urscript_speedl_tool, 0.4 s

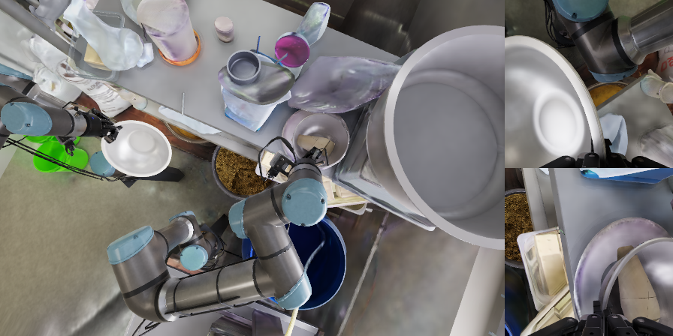R 161 636 76, 24 91 35, 51 -42 75, 4. L -508 766 222, 7 97 22, -52 -16 84, 5. Camera 1187, 0 100 9, 100 0 0

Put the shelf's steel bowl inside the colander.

speedl(in_tool([-0.005, -0.005, -0.016, 0.00, 0.00, 0.00]), a=5) # right
rq_move(255) # right
speedl(in_tool([0.000, 0.000, 0.000, 0.00, 0.00, 0.00]), a=5) # left
rq_move(255) # left
